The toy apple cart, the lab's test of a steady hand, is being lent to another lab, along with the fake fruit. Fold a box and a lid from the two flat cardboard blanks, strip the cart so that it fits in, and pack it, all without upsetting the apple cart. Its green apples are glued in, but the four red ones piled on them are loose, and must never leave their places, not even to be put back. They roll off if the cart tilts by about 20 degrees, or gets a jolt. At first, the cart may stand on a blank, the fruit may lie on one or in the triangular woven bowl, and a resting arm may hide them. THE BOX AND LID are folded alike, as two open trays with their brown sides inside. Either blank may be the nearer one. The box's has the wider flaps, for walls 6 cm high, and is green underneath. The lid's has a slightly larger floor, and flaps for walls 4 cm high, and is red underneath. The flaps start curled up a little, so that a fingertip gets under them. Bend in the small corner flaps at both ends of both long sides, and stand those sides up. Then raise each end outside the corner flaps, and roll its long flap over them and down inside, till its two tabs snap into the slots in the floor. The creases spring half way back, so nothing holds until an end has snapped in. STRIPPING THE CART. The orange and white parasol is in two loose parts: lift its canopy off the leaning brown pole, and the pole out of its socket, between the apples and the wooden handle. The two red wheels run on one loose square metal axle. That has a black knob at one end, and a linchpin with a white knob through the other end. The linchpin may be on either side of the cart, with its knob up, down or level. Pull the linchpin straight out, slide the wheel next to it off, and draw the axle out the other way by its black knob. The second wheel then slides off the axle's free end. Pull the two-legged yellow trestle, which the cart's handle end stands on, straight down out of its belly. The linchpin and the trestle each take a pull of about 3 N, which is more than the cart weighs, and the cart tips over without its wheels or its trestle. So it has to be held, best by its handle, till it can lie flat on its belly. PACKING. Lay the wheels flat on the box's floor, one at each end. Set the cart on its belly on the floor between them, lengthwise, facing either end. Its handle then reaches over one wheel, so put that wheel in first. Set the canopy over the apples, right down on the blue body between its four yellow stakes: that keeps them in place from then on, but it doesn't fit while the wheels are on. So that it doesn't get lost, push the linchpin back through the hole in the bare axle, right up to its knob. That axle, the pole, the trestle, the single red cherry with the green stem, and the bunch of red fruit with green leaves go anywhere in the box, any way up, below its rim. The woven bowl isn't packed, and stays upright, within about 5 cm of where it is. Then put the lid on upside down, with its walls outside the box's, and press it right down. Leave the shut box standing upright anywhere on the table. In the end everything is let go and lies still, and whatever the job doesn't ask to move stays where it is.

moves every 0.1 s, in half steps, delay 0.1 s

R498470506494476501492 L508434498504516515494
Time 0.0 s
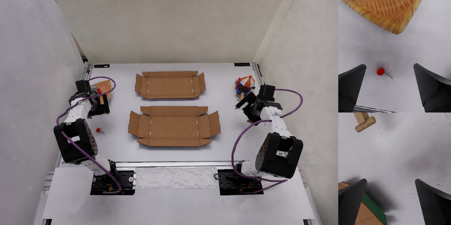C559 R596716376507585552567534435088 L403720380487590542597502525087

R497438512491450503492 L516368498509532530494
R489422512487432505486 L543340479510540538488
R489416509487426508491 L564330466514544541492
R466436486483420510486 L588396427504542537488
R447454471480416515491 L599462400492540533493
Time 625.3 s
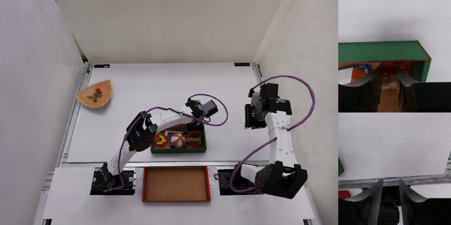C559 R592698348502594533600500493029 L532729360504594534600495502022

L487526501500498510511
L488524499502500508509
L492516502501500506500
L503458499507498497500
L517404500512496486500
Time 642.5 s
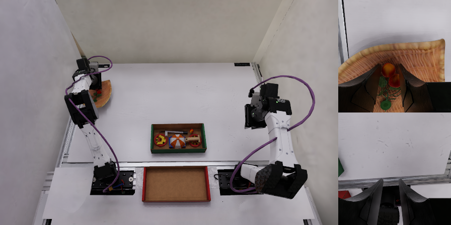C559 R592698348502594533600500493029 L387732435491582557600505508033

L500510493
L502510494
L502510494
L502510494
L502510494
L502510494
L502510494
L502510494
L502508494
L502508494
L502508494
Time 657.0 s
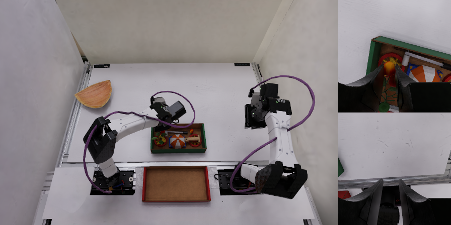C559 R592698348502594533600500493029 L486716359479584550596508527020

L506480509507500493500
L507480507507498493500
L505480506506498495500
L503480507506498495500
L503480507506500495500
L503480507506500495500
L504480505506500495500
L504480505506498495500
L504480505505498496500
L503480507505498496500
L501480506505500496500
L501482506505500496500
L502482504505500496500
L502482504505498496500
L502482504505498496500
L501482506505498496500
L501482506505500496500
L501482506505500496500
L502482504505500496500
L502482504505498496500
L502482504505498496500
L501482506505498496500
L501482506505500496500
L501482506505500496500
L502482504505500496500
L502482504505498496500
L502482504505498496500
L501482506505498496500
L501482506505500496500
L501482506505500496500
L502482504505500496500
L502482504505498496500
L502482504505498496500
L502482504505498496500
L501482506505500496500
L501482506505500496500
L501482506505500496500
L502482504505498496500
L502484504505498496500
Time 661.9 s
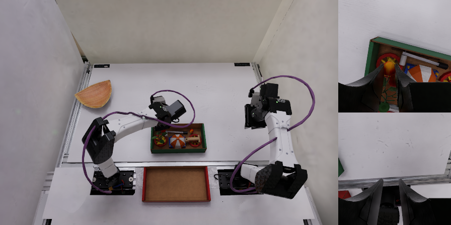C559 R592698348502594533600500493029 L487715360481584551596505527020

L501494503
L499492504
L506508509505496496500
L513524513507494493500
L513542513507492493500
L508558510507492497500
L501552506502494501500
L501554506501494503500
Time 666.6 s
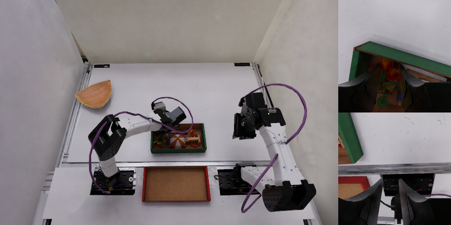C559 R573699333491596527599512491029 L488729361479583552595504532033

R410530380460504499500 L525416495512498486500
R412530384463498490500 L522380493512498486500
R413532390468496483500 L519352494513498485500
R414542398476500479500 L505344496511496488500
R416556407482504476500 L491352492506494495500
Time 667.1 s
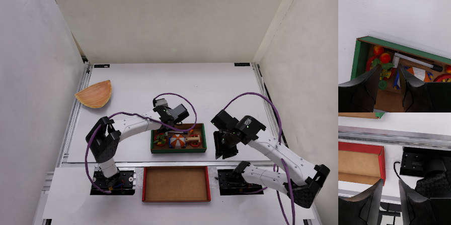C559 R550703309488599503599511508029 L492714360484582555596499530033

R436564435491514482500 L457372495488512497507
R449564458500520490500 L430388500472532495507
R473542486504522498500 L410394501468554490513
R486524500504518501500 L406390506471568483508
R496514507504512498500 L425388500485584475513
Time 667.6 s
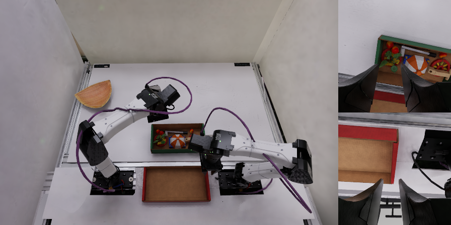C559 R540712298496600498600504505029 L480695362493589544598499518047

R503512507503508495500 L440390496497592472508
R515512503501506491500 L447390500516598472513
R522512500501504488500 L451386505531600473508
R522512500501504488500 L452380511550598476510
R522512500501502488500 L454376515563596478505
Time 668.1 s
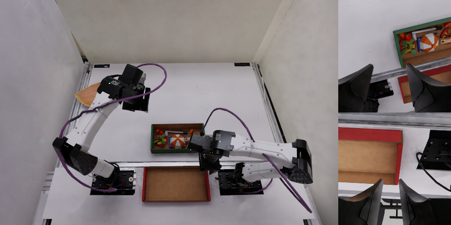C559 R539712299495600498600505503029 L465678364525587541595486472063

R522512500501504488500 L454374515576588484500
R522512500501502488500 L456370518584580490500
R523512499501502488500 L469392520563560492500
R522512500501502488500 L482412519542544495500
R522512500501502488500 L502440516523530494500
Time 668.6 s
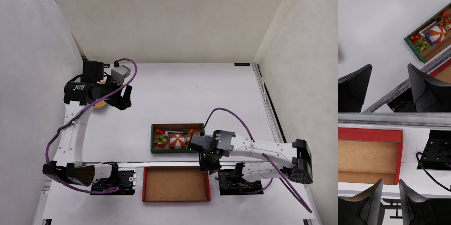C559 R539712299495600498600505503029 L452662366546571554578497438066

R522512500501502488500 L507468507511520495500
R522512500501502488500 L510482500506514495500
R522512500501502488500 L510478500509510494500
R522512500501502488500 L509484504507506493500
R522512500501502488500 L508494506503504492500
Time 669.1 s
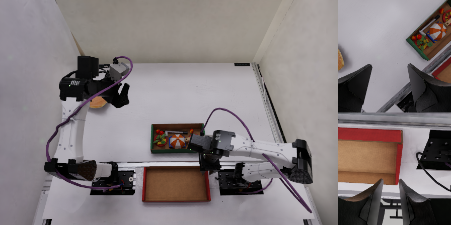C559 R539712299495600498600505503029 L452662366549571550573497432066

R522512500501502488500 L508494506503504492500
R520510499502502489500 L508494506503504492500
R517508500501502491500 L508492506504504493500
R517508500501502491500 L508490506506504492500
R517506500501502491500 L508490506506504492500
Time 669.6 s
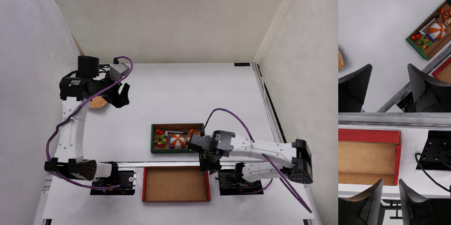C559 R540712299496600498600504502029 L452662366549571550573497432066

R517506500501502491500 L508490506506504492500
R516506501501502491500 L508490506506502492500
R514506500501502491500 L507488507506502492500
R514506500501502491500 L505488506506502495500
R514506500501502491500 L504486508506502495500
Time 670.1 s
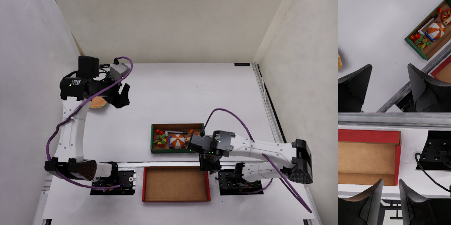C559 R540712299496600499600504502029 L453662366550571549573495432066

R514506500500502493500 L504486508506502495500
R516506498500502493500 L504486508506502495500
R514506500500500493500 L504486508508502496500
R513506499500500493500 L505486506508502496500
R513504499500500493500 L505486506508502496500
R513504499500500493500 L504486508508502496500
R513504499500500493500 L505486506508502496500
R513504499 L505486506508502496500
R512504501 L505486506508502496500
R510504500 L505486506508502496500
R510504500 L505486506508502496500
R510504500 L504486508508502496500
R510504500 L503488507505500496500
R510502500 L502490504
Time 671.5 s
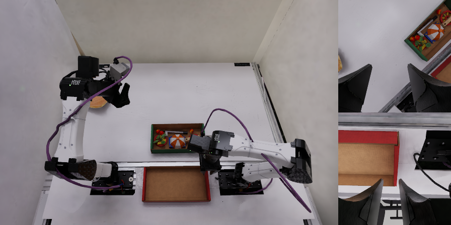C559 R541713299498600499600502502029 L453662367552570549572495431066

R510502500 L501492503
R508502498 L501492503
R507502500 L501492503
R506502499 L501492503
R506502499 L501492503
R506502499 L501492503
R506502499 L499494502
R506502499 L499494502
R506502499 L500494500
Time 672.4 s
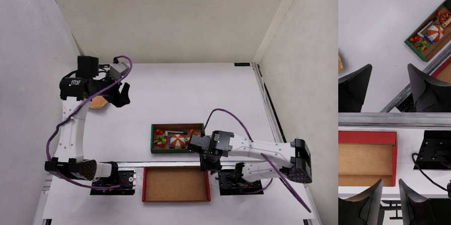C559 R541713299499600499600501502029 L453661367552569550572495431066

L500494500
L500494500
L500494500
L500494500
L500494500
L500496500
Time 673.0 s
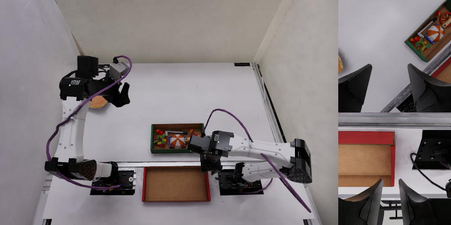C559 R542713299500600499600500502029 L453661367552569550572495431066

hold
hold
hold
R496520507502500504500 L500494500503500499500
R492540512503498507500 L499490502
R491556513503498507500 L499490502
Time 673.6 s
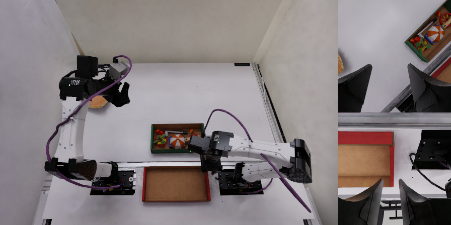C559 R544716298502600498600498502029 L453661367552569550572496431066

R483554515502498511500 L499492502
R476538518504498512500
R475532519504500512500
R476528518504498512500
R480530515503500509500
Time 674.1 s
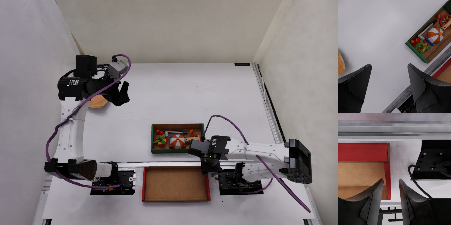C559 R544724299501600499600499502029 L453659367552568552572497431066

R483528515503498507500
R481522514503500507500
R483514515503500507500 L501508498
R484508513503500507500 L501514498496500502500
R487502513503500507500 L501514498
